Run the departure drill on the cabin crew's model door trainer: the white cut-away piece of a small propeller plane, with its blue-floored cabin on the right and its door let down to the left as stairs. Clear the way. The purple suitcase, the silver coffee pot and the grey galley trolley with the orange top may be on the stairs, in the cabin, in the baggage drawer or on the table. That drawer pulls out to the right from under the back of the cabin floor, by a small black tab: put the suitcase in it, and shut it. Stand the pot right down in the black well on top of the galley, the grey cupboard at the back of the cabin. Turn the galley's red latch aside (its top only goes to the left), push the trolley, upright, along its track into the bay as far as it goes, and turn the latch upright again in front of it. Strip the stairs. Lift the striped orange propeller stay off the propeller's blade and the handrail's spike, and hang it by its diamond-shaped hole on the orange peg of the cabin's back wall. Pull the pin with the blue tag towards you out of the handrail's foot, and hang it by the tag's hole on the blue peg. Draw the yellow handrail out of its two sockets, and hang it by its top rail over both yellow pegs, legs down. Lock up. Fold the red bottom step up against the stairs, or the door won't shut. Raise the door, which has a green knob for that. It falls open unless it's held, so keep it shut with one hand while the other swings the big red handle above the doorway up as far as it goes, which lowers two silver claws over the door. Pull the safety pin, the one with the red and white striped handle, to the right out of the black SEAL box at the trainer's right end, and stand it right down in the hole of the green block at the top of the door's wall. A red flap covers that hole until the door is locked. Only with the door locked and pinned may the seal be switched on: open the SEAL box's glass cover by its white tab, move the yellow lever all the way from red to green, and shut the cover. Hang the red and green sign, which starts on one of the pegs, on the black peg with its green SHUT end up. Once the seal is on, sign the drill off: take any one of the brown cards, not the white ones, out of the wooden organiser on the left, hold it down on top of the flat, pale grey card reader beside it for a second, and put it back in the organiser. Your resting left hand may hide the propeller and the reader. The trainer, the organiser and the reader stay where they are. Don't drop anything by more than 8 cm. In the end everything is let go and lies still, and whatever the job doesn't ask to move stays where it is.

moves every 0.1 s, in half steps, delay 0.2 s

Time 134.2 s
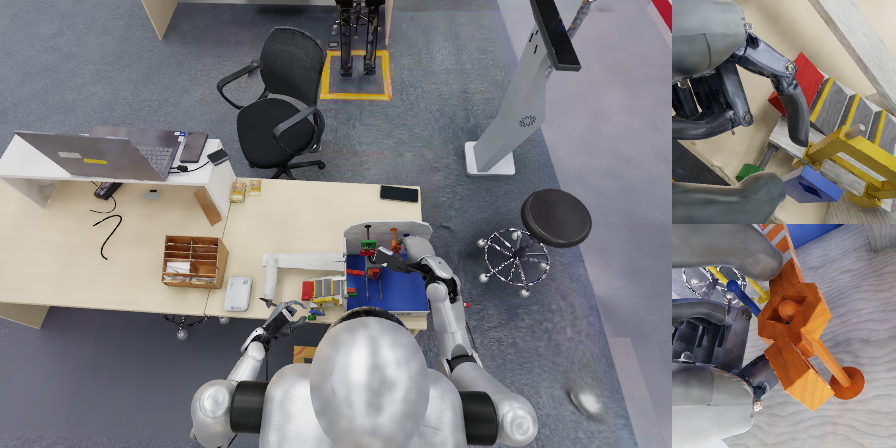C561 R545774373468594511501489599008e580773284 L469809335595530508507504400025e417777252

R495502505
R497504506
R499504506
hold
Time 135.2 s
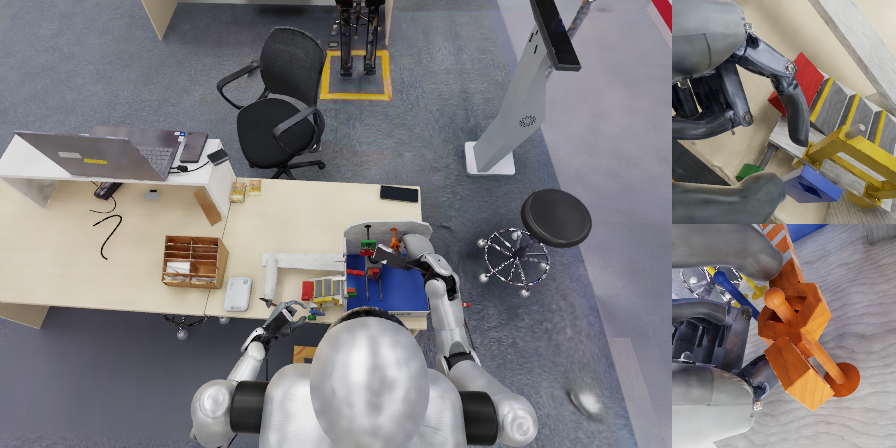C561 R545774375468594511501489599009e579773285 L469809335595530508507504400025e417777252

R500502498
hold
hold
hold
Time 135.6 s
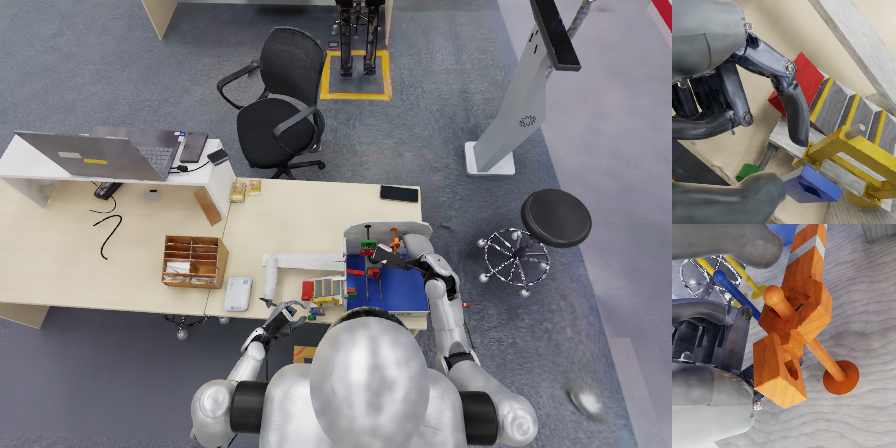C561 R545774375467594511501489599022e579773285 L469809335595530508507504400025e417777252

R523482495
R544464490502500502500
R553456483515500510505
R548458476526498518505
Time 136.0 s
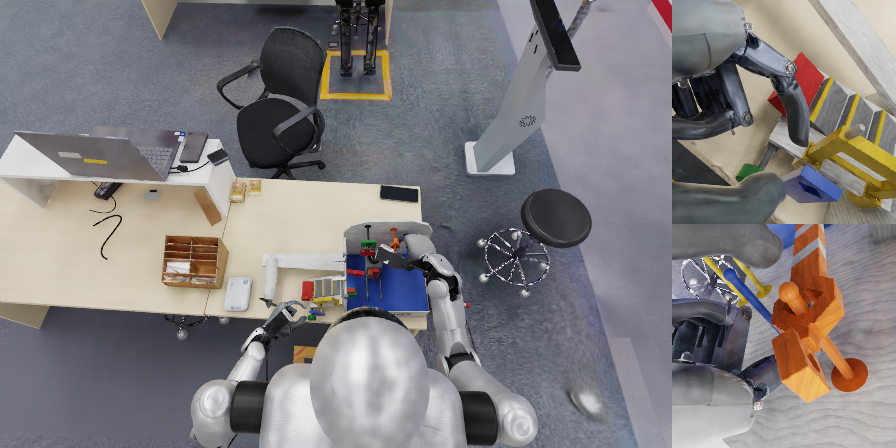C561 R549771374467594511501489599022e581773283 L469809335595530508507504400025e417777252

R540474471527498520506
R534484471527498520505
R519496480514498512500
R509506491
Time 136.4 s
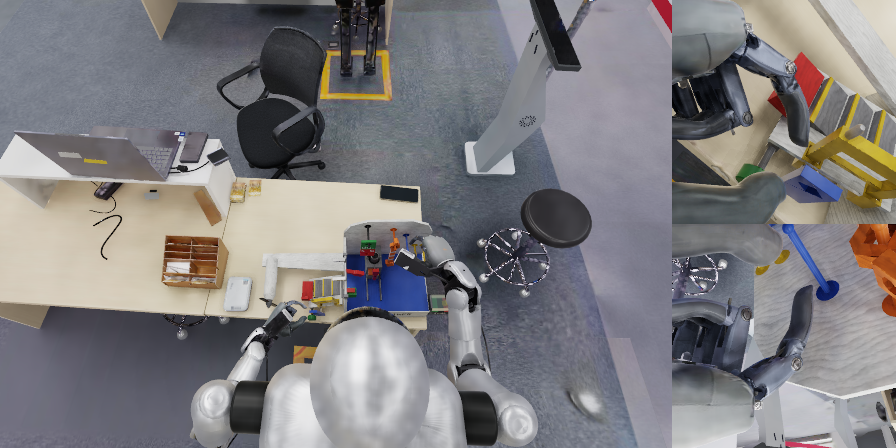C561 R557763369453583529503468595026e587776277 L469809335595530508507504400025e417777252

hold
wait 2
R495498495502500502500e503502494
R482490483505500509500e508504483
R467486465503498519500e517506466
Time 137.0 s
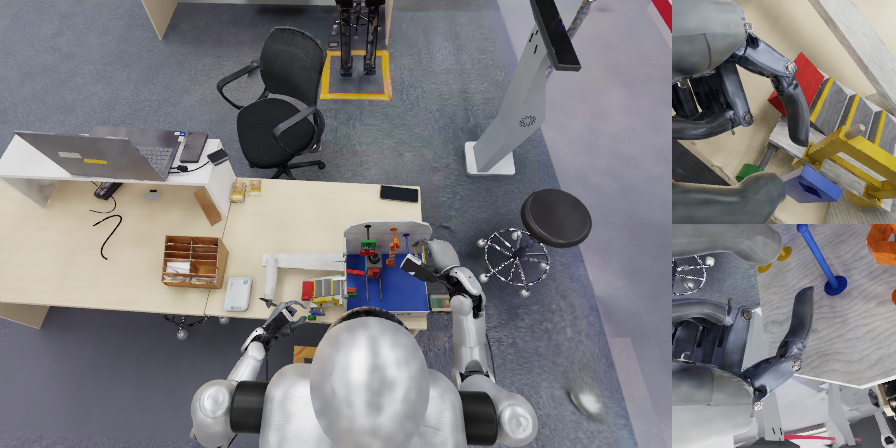C561 R558763368451582530503467594027e589777272 L469809335595530508507504400025e417777252

R457486447500498528500e525508453
R455490433495498534500e530506444
R456498425487498537500e530504442
R464504428481498536500e528502445
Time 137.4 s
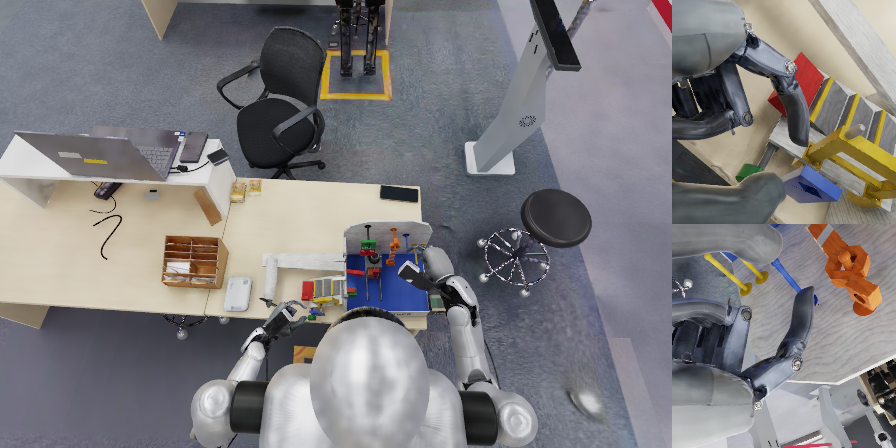C561 R549759359435570530509467594027e592778266 L469809335595530508507504400025e417777252

R472508440480498529500e523500455
R483508461485500518500e516498472
R494506483493500507500e508498487
R501502496
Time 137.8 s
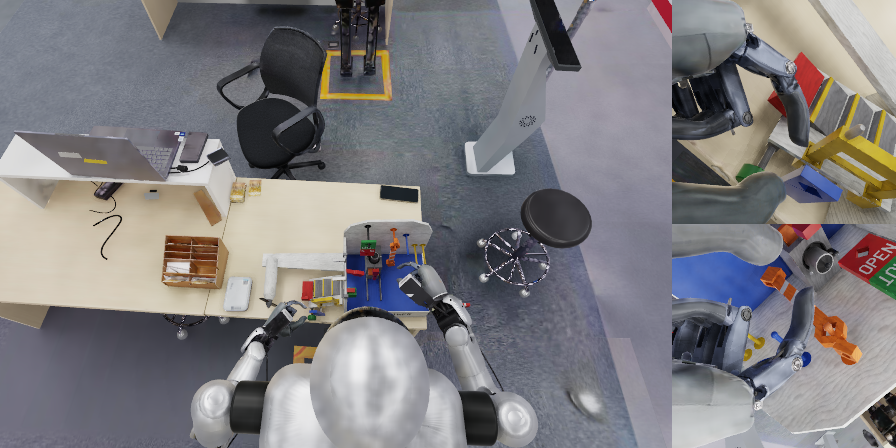C561 R543759347421557522513481597027e597778257 L469809335595530508507504400025e417777252

hold
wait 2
L506502501500500502500
L512506502
L514506502
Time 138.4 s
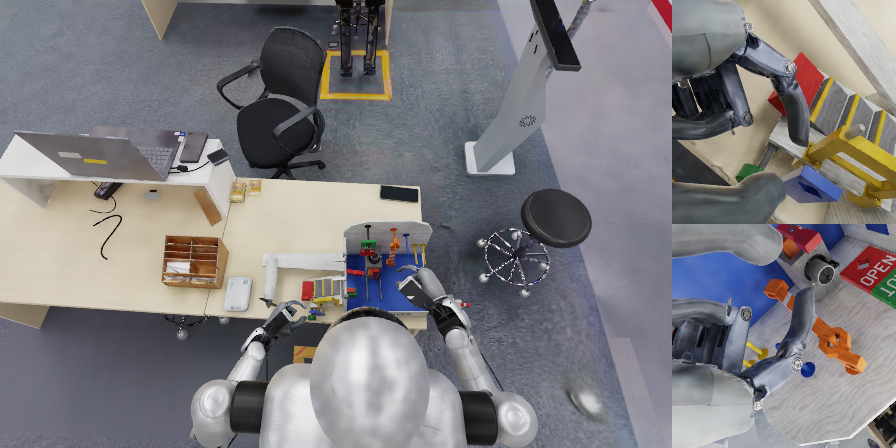C561 R542759346421557521513482597027e597778256 L469809335595531508507504400025e417777253

L514506502
L512506502500500502500
L512504502
L508502501
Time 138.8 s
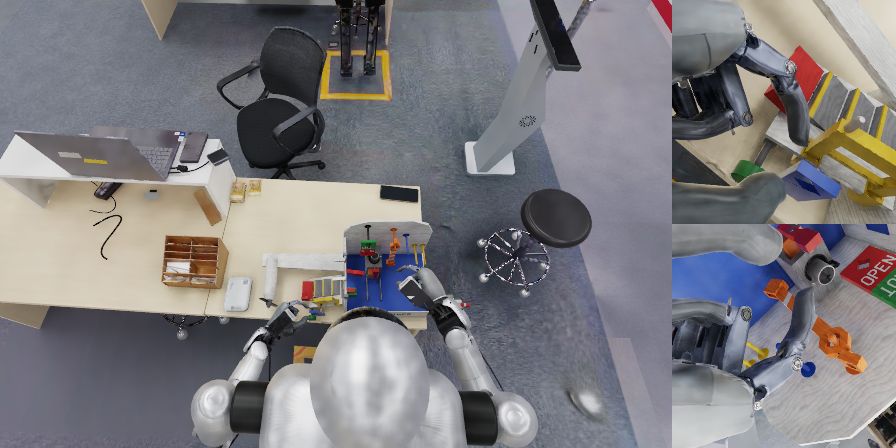C561 R542759346421557521513482597027e597778256 L471810335594532508507504400025e418777253

L508502501
L508502501
L510500499
L510500499
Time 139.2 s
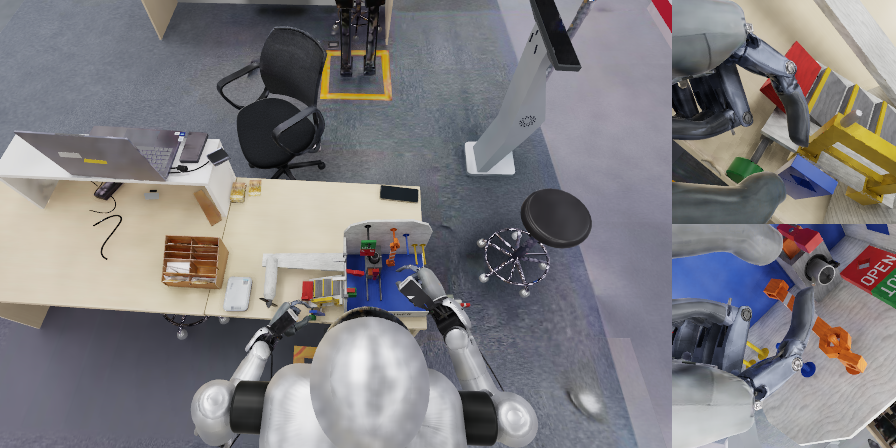C561 R542759346421557521513482597027e597778256 L472810335594532508507504400025e419777254

L510500499
L510500501
L510500501
L510502501e497500508
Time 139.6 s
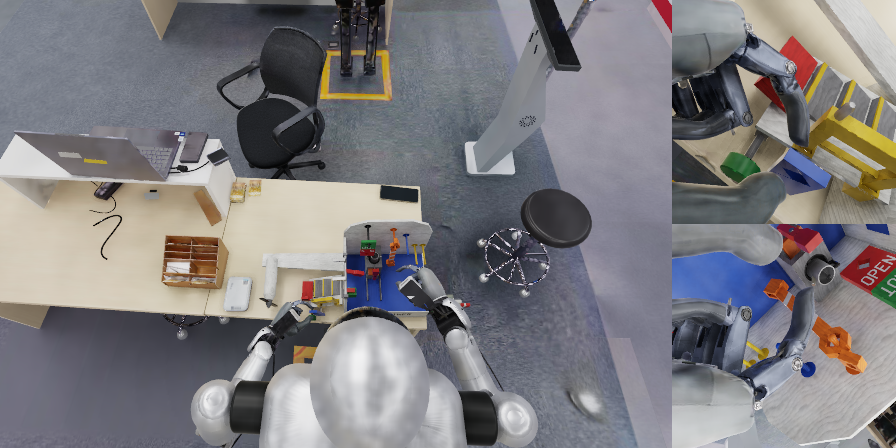C561 R542759346421557521513482597027e597778256 L474810335594532508507504400025e420778254

L508502501e495500507
L504500503500500502488
L502500502500500500488
L502498502500500500479
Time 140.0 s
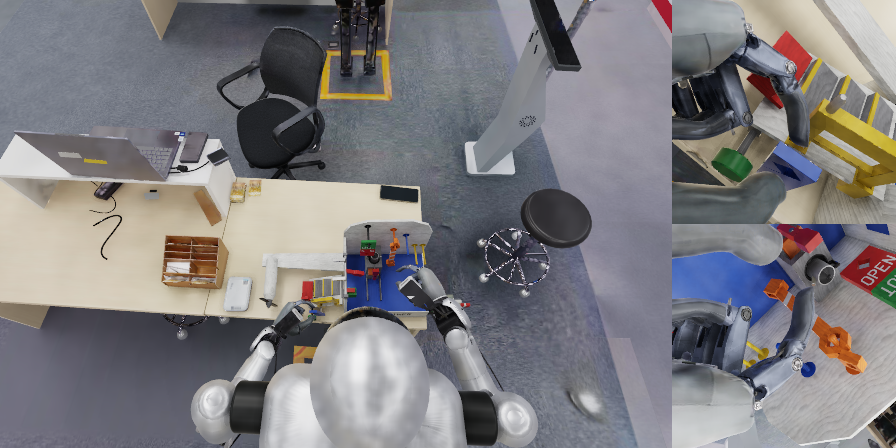C561 R542759346421557521513482597027e597778256 L475811336594532508507503400024e420778255

L503498505500500500486
hold
hold
hold
